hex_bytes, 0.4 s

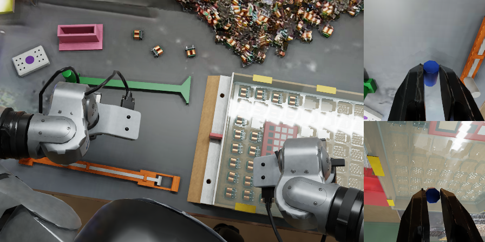R 229 638 53, 43 90 -5, 4 3 100, 14. L -164 678 142, -8 100 0, -11 -1 -99, 15. Camera 724, 0 97 23, 100 0 0

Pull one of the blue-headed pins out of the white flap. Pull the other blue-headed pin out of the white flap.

8267FA8697F77F17FFFFF72F8638367DC6C5810FFF
